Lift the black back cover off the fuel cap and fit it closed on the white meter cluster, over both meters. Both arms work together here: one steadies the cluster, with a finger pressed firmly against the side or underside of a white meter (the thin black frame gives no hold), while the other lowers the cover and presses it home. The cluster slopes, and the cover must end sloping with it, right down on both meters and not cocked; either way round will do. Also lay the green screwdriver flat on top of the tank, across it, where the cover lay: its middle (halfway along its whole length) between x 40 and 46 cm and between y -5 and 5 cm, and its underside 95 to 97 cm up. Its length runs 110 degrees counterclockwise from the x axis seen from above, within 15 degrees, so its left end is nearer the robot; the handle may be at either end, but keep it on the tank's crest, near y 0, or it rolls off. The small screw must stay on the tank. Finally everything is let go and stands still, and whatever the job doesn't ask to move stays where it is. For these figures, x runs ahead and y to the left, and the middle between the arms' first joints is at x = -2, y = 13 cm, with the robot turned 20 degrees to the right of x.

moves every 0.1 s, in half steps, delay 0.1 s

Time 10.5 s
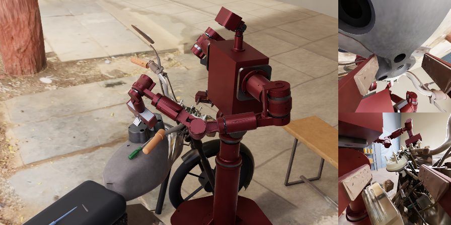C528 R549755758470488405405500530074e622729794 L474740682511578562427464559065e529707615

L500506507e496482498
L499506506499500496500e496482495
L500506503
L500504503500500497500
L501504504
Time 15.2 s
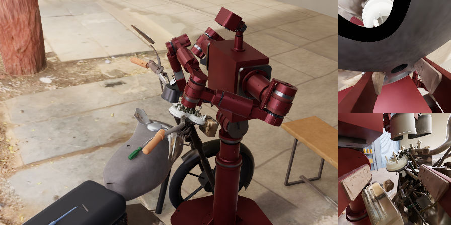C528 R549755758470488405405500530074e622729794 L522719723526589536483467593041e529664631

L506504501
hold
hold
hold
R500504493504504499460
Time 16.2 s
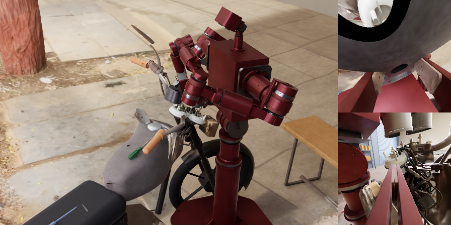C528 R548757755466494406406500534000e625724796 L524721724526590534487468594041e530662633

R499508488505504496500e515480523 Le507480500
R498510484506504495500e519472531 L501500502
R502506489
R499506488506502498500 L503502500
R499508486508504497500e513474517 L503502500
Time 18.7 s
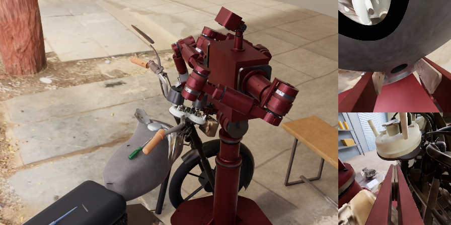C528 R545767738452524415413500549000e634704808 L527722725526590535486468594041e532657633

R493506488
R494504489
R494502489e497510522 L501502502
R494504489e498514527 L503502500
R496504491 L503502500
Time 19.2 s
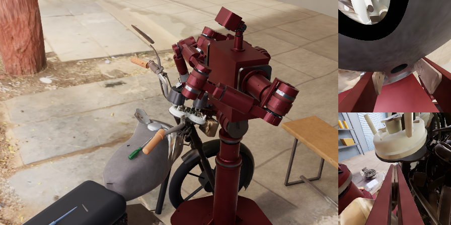C528 R544768735452524416413500549000e634707811 L528723725526590535486468594041e532655633

R496502495
R496500495 L501502502
R495502494e497508515 L501502502
R495502494e497510520 L501502502
R496500495 L502502503
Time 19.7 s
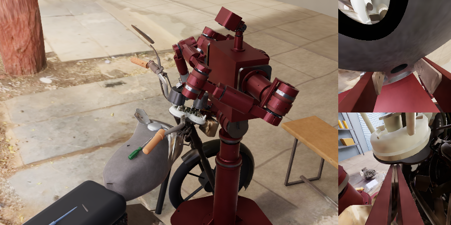C528 R542769733452524416413500549000e633710813 L528723725526590535486468594041e533655633

R496500495 L504504502501498502490e505488496
R496500495 Le505488496
R498498497
R498498497e498504514
R496500495e498506517 L501500502
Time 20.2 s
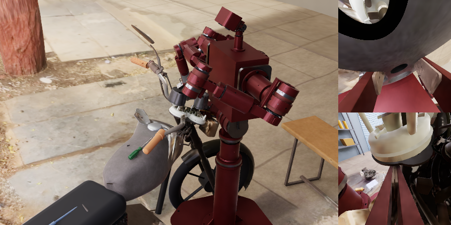C528 R542769732452524416413500549000e632711814 L528724726525590536485467593041e533654632

R498500497 L503502500
R498498497
R498500497
R499498498 L501502502
R499496498 L504504502
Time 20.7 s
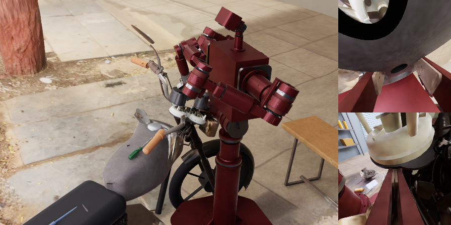C528 R541769731452524416413500549000e632712815 L529724726525590536485467593041e533654632

R499496498 L503502500
R500494500 L503502500
R500494500e500498513 L503504500
R500494500e498500514 L503504500
R500496500
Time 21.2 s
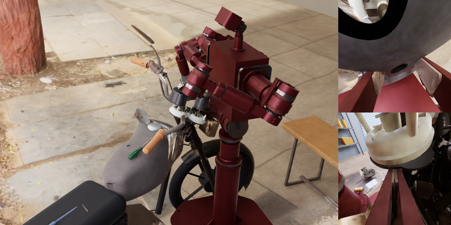C528 R541768732452525416413499549000e632712816 L530725726525590536485467593041e533654632

hold
R499496498
R499496498
hold
L501506502
L503514500
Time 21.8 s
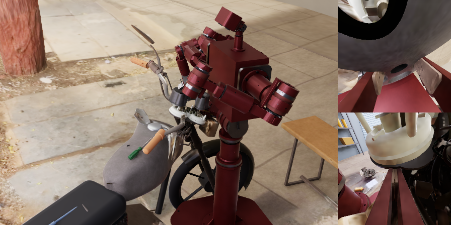C528 R541768732452525416413500549000e632712817 L530725726525590536485467593041e533654632

L504516499
L504516499
L503510500
L502508499
L502512499
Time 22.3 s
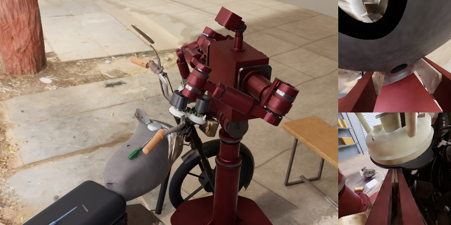C528 R541768732452525416413500549000e632712817 L530729726524590536485467593041e533655632

L501512502
L501510502
L502508499500500503490
L502508499
L500508500
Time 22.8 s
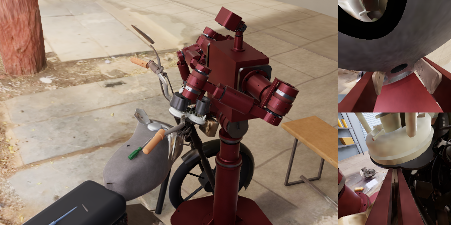C528 R541768732452525416413500549000e632712817 L531731726524590536486467593041e532655632

L502508499
L503506500
L501506502
L500506500500500503490
L502504499
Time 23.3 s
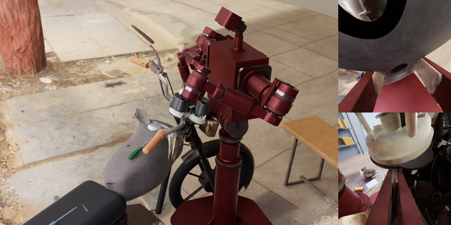C528 R541768732452525416413500549000e632712817 L531733726523591536486467593041e532656632

L502504499
hold
L501502502
L503504500500500503490
L504504499
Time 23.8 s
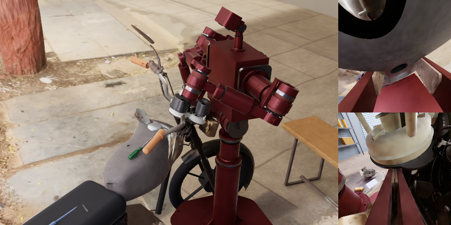C528 R541768732452525416413500549000e632712817 L531734726522591535486467593041e532655632

L503504500
L503504500
L503502500500500503490
L503502500
hold
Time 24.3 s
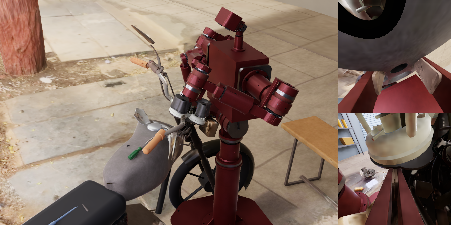C528 R541768732452525416413500549000e632712817 L532735726520591535487467593041e533654632

hold
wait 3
L501504502498500504490
L503508500499500508490
L500510500499502508490
L497508500499502508490
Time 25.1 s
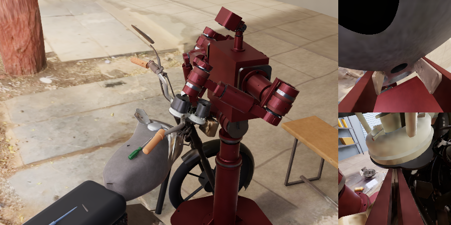C528 R541768732452525416413500549000e632712817 L532736726516592535488467594041e534652633

L499506498
L499504498498500504490
L498506501498500507490
L497506500499500506490
L499504498e498504497
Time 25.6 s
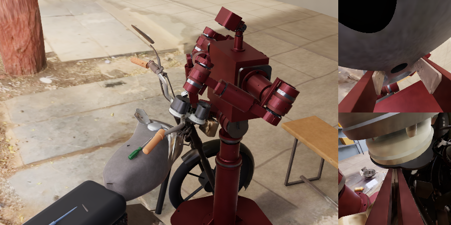C528 R541768732452525416413500549000e632712817 L532738726511594534490467594041e535650634

L499504498500500503490
L497504500
L498504501
L498504501
L499504498500500503490
hold
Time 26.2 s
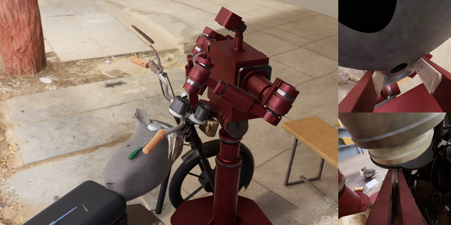C528 R541768732452525416413500549000e632712817 L531739726509594533491468594040e535651634

L498502501e493514498
L498504501e492518496
L499506498
L497504500
L497504500
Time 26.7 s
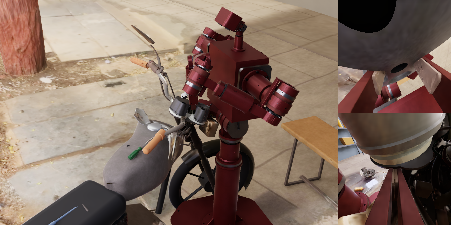C528 R541768732452525416413500549000e632712817 L531740726509594533491468594040e534652634

hold
hold
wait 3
L499504498
L497508500501500502490
L498506501
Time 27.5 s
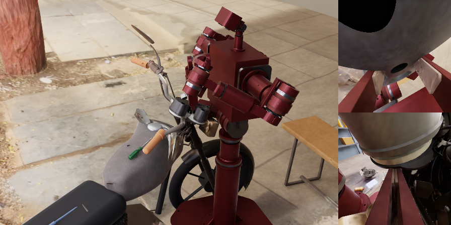C528 R541768732452525416413500549000e632712817 L531741725508594533492468594040e534653633

L499504498
L499506498501500502490
L498504501
L498504501501498502490
L499504498
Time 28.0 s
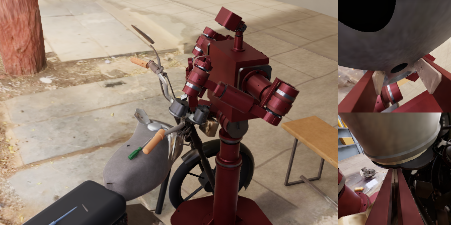C528 R541768732452525416413500549000e632712817 L530742725507594534492466594040e533653633

L499504498500500503490e495510494
Le495512494
L500504500
L500500500
L500500500
